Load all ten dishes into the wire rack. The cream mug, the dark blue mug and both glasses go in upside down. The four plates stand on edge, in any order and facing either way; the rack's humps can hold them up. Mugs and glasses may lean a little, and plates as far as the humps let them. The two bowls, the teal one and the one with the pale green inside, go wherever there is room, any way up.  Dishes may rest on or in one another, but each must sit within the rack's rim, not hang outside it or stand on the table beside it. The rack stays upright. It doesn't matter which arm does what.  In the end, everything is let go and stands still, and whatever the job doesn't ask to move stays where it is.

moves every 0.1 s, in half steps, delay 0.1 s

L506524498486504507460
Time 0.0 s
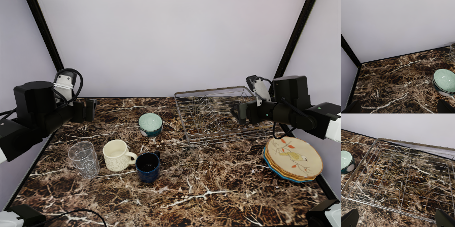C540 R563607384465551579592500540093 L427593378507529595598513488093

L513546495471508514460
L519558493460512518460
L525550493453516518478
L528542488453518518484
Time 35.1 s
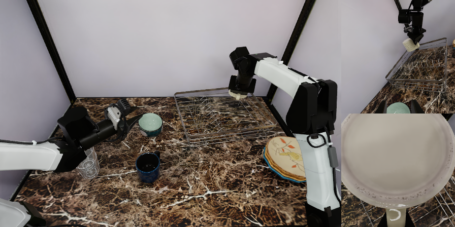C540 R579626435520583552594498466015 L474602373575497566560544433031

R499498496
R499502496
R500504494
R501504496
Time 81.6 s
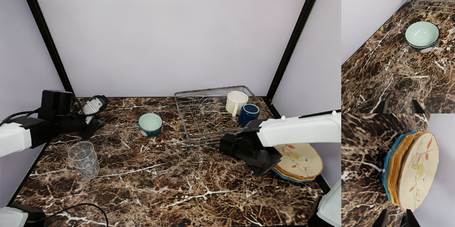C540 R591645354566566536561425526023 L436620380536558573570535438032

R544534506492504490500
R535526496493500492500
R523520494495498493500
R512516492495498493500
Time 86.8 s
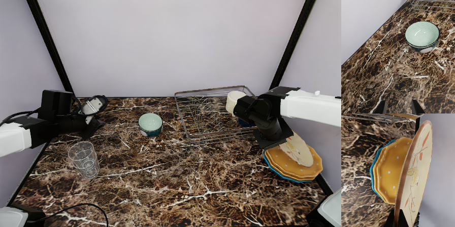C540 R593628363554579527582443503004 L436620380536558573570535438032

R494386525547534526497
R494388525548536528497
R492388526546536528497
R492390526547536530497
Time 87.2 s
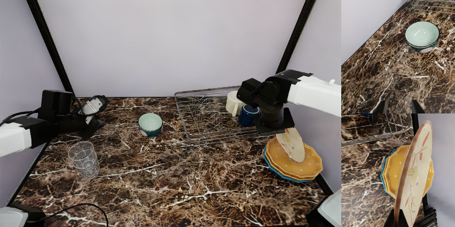C540 R589618366545584530589458483004 L436620380536558573570535438032

R490392527545536533497
R490398527544536533497
R487398528542538534497
R483400531542538536497
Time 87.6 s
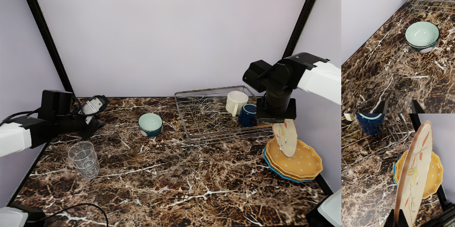C540 R585608369534588534591478464004 L436620380536558573570535438032

R482406534540538537497
R479414537537538538497
R476418540535538539497
R471416544535536541497
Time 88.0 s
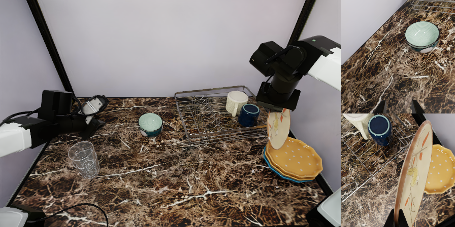C540 R581599372523589539585501448004 L436620380536558573570535438032

R468416547536536542497
R467416550535536545497
R463414553534536548497
R461416558534534549497
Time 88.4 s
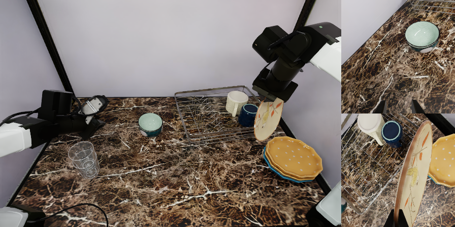C540 R576593377512590542576519438004 L436620380536558573570535438032

R457418559533534552497
R453418565534532554497
R446414576535532558497
R441412586536530560497
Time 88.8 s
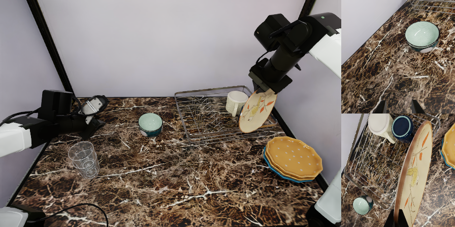C540 R570588383499590545558537427004 L436620380536558573570535438032

R438410594537528563497
R436410601538526565497
R433408606538524565497
R447410584537518553497
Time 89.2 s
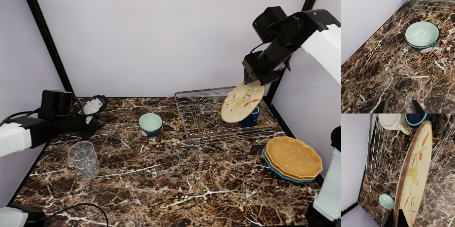C540 R563586393485587547538550422004 L436620380536558573570535438032

R446408589537516553497
R445406591538516554497
R453406584539514550497
R450408598539512552497
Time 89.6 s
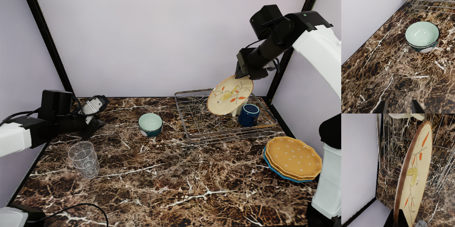C540 R557586402473582550521556420004 L436620380536558573570535438032

R449406603541510556497
R452404598539508552497
R455404607544506554497
R457400608546504554497
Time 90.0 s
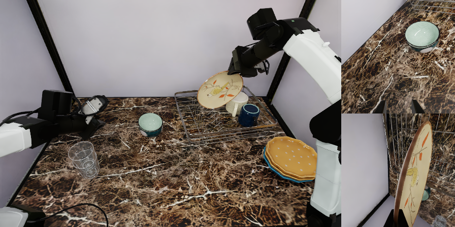C540 R553589413464577552507558419004 L436620380536558573570535438032

R459394606549504555497
R463396587546502545497
R471418568539502533497
R477430548534500524497
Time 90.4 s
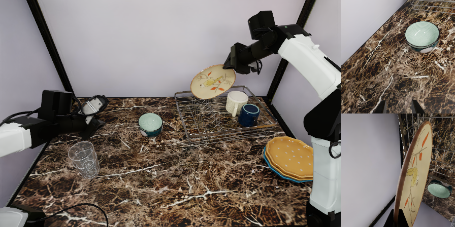C540 R552589425454568558494562422004 L436620380536558573570535438032

R484434538531500521497
R487434536530502519497
R489428536531502517497
R487424536533502516497
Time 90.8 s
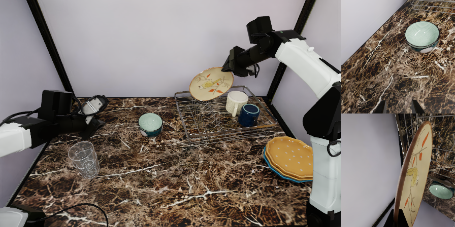C540 R552593427453568557492560421004 L436620380536558573570535438032

R485424535533500516497
R484426533531500517497
R484430533531500515497
R484428533531502515497
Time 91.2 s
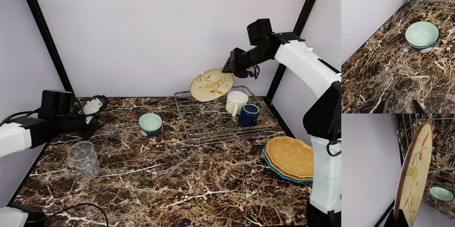C540 R553595428453568556491560420004 L436620380536558573570535438032

R483424531532500514497
R481418530532500514497
R480414528532500514497
R480412528534500513497
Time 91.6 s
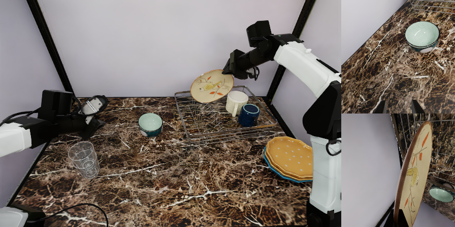C540 R553597429453569556490559420004 L436620380536558573570535438032

R480410528535500515497
R481410526534500513497
R483414523532500512497
R486424515527498510497
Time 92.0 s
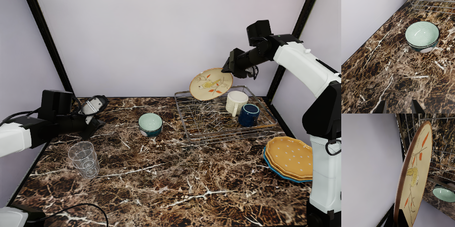C540 R553595431452566558488561422004 L436620380536558573570535438032

R489432512524498508497
R494438508522500507497
R495450504517500505497
R499462498511500502497
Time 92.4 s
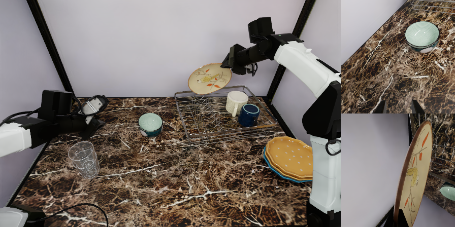C540 R552591433450560563486566426004 L436620380536558573570535438032

R501474496506500500497
R501486497
hold
R499508498
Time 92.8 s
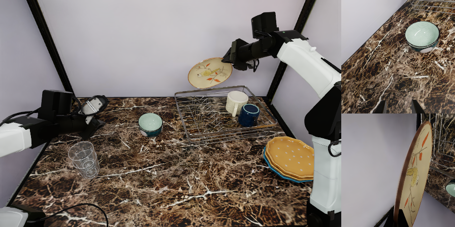C540 R552585433449556566485570430004 L436620380536558573570535438032

R499516498
R499516498
R499516498
R501516497
R502516499
R502514499
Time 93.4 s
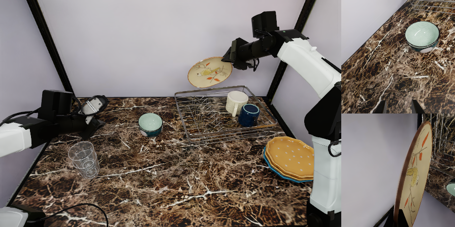C540 R551585433449555566485570430004 L436620380536558573570535438032

R503512501
R501510502
R501510502
R501508502
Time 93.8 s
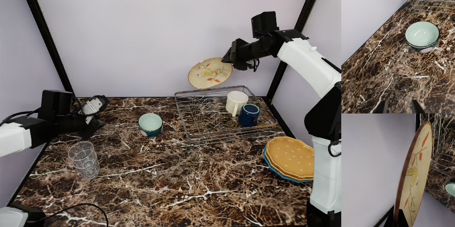C540 R552585433450556565485569429004 L436620380536558573570535438032

R501508502
R499508503
R501528510492492507497
R504550518483484517497
R500566525479484514497
R499582534476488510497
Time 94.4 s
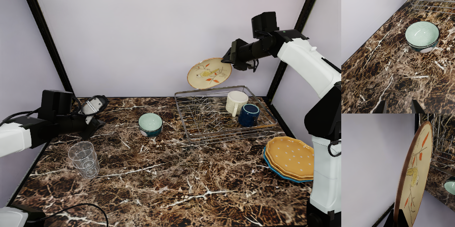C540 R551585432448556564486568428004 L436620380536558573570535438032

R499586534476494504497
R498582524477494502497
R496570514480496503497
R500564511482496502497
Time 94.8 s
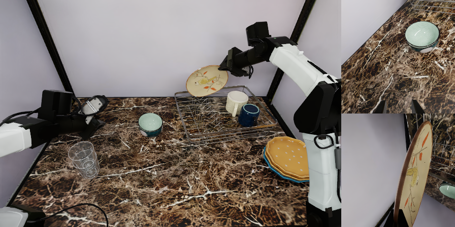C540 R551597437445561557486561422004 L436620380536558573570535438032

R500566506482496502497
R501572504480496503497
R502578506477496502497
R502582506477496502497
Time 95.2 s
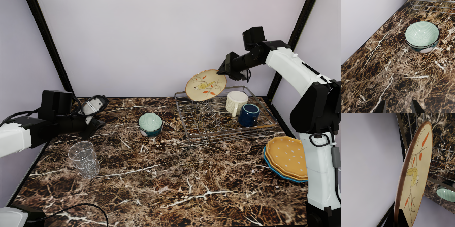C540 R550603438445564554487557419004 L436620380536558573570535438032

R503588501475496502497
R505582496477498502497
R506568492480498503497
R505564496480498503497
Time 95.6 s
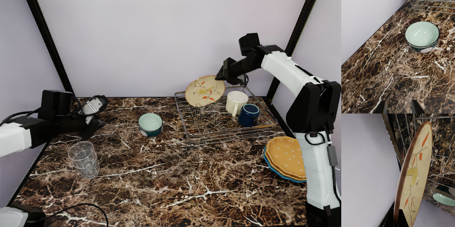C540 R550611439446568550488552416004 L436620380536558573570535438032

R503560503480498503497
R503554508482498502497
R503550508482498504497
R504548501482498504497
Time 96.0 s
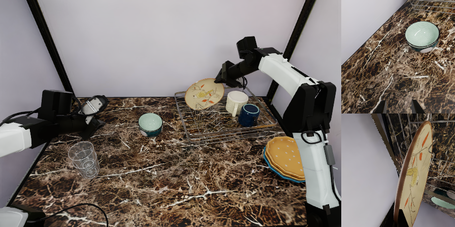C540 R550615440446570547489550414004 L436620380536558573570535438032

R505544496482498504497
R506542498482498504497
R506540498484498503497
R507538495484498503497
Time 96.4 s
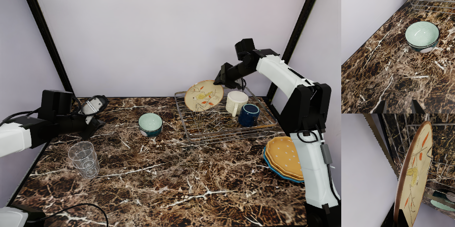C540 R549618441447571546489548413004 L436620380536558573570535438032

R506536492484498503497
R506532494487498505497
R506530494487498505497
R506530494487498505497
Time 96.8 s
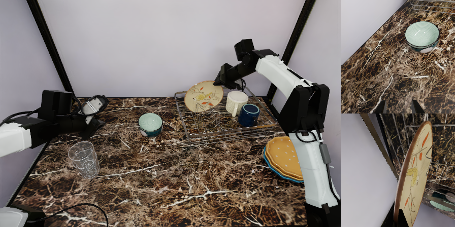C540 R549618441447572545489547412004 L436620380536558573570535438032

R506528494487498505497
R504524494491498503497
R502510495494500502497
R498500494
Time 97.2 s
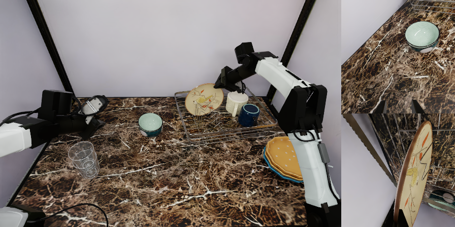C540 R551622441445573541489543410004 L436620380536558573570535438032

R498500494
R499500496
R499500496
R499500496
R499500496
hold
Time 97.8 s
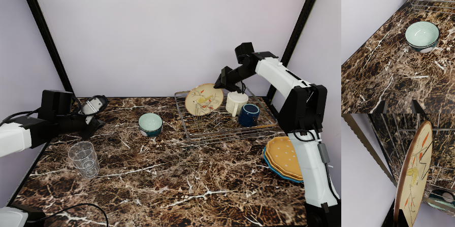C540 R550622441445573541489542410004 L436620380536558573570535438032

hold
hold
hold
R499498498497500499523
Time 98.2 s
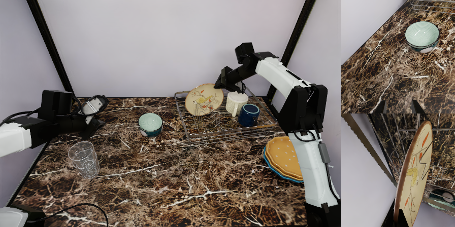C540 R550622441445573541489542410004 L436620380536558573570535438032

R499500498497500499523
R501498497499500498519
R506506498
R506510498
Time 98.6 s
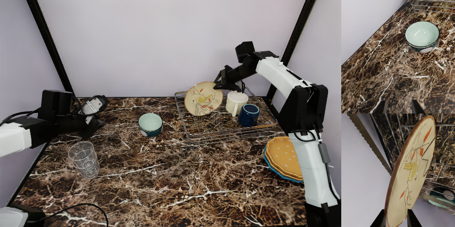C540 R550621441443571541489543411026 L436620380536558573570535438032

R508510497
R506510498
R506510498
R506510498
R506510498
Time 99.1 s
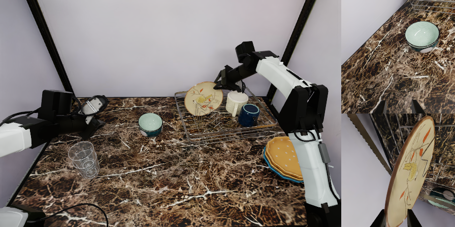C540 R550621441444572541489543410026 L436620380536558573570535438032

R504508499
R502508499
R499508498
R500506500
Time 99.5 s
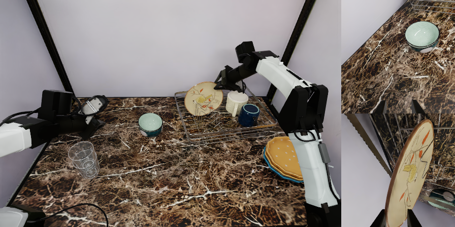C540 R551621441445572542488543410026 L436620380536558573570535438032

R500506500
R500506500
R500506500
R500506500
R500506500
R498506501
R500506500
R500506500
R500506500
R498506501
R498504501
R500504500
R500504500
R500504500
R498504501
R500504500
R500504500
R511492488498498501500
R519482476496498499500
R536466458497494492500
R554452443500490487500
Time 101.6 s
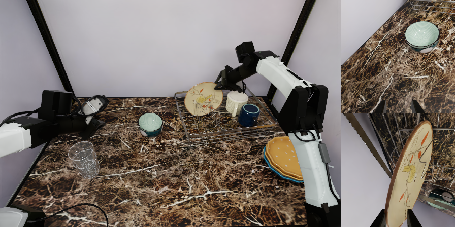C540 R551622440445573541490542410026 L436620380536558573570535438032

R549456423502480476500
R538456415506472468500
R523468409510464461500
R515486410509462459500
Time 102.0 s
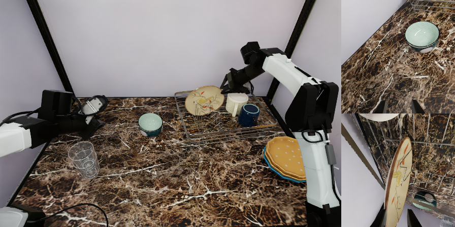C540 R557622431450580533502539408026 L436620380536558573570535438032

R513498409508460455500
R509500410508458455500
R512496413509456454500
R519492415509458454500
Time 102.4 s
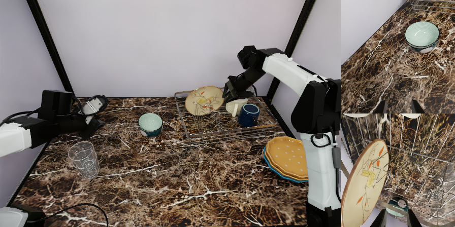C540 R558626418461589523527534410026 L436620380536558573570535438032

R523490416510458456500
R525488415508458457500
R527490414508458455500
R530490415506458456500
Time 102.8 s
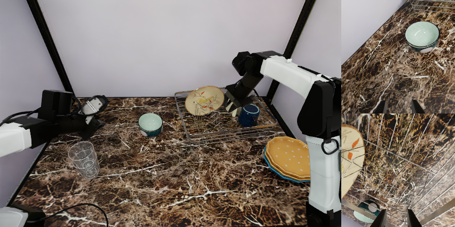C540 R560629405476596515552526419026 L436620380536558573570535438032

R532492415506456456500
R534492416506456456500
R537490417504458456500
R537490419504458456500
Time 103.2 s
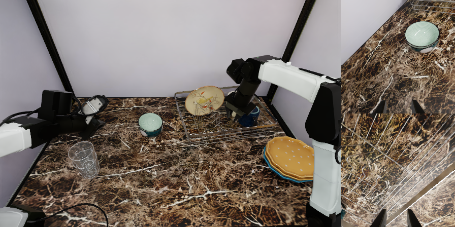C540 R562631393492599510572513432026 L436620380536558573570535438032

R540490420504458456500
R542492420503458454500
R542492422503456454500
R543490423504456456500
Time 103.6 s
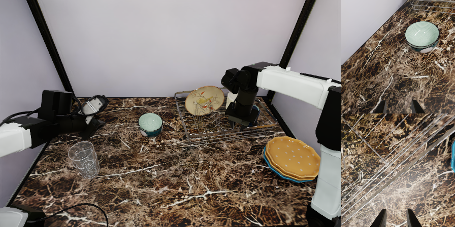C540 R564633382506600508585499447026 L436620380536558573570535438032

R544492425504456456500
R545492429504458456500
R546492433504458456500
R547492435504458456500
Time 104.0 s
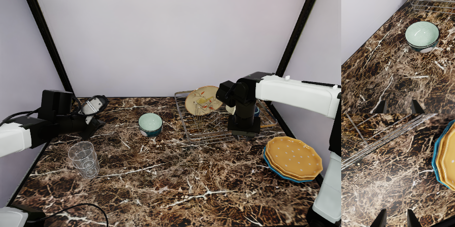C540 R567635369524597510593480470026 L436620380536558573570535438032

R548492437504456456500
R547490441504456456500
R548490445504456456500
R550492449504456456500
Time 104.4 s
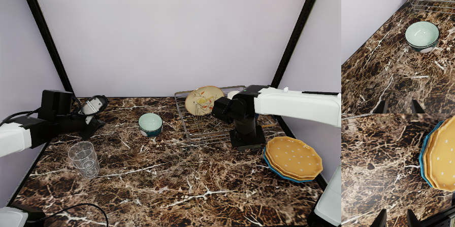C540 R571637358538591514592462492026 L436620380536558573570535438032

R550492451504456456500
R549492453504454456500
R549492459504454458500
R549492464504452458500
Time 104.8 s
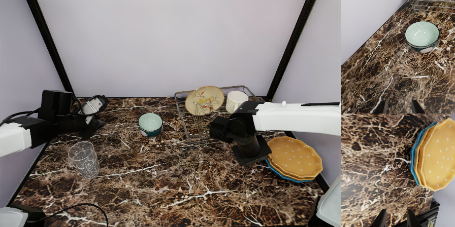C540 R575639350550584522583446513026 L436620380536558573570535438032

R548494473505452460500
R546496480506450462500
R547504496506458468500
R546510509507466478500
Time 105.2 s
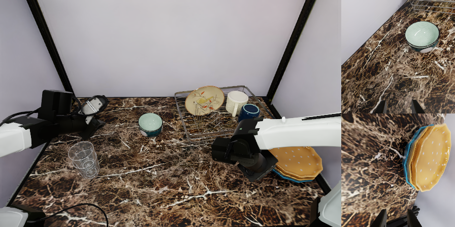C540 R580641343558575533567434533026 L436620380536558573570535438032

R536510519510474486500
R531504521510482492500
R529500522511492494500
R529496522511498496500
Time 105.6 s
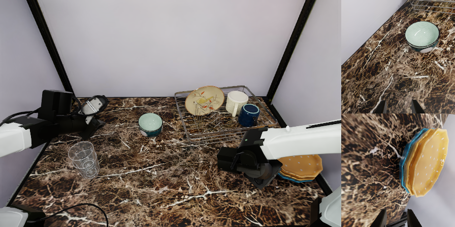C540 R585644343558572538558430542026 L436620380536558573570535438032

R530496519511500496500
R531496515511500496500
R531496515511500496500
R530496513511500496500
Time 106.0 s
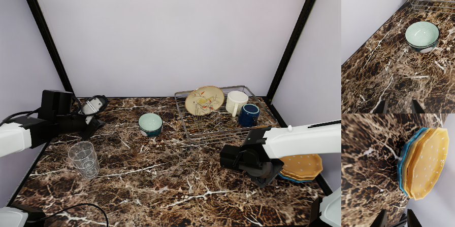C540 R587645345559571538558430541026 L436620380536558573570535438032

R525494512509500497500
R521490512509498497500
R517488511509498497500
R516488509511498496500
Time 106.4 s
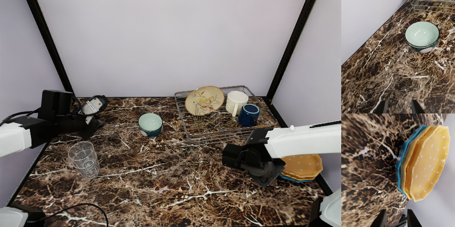C540 R589646345559571538558430541026 L436620380536558573570535438032

R515488507511498496500
R517488507511500496500
R515490505509500497500
R508492506506500498500
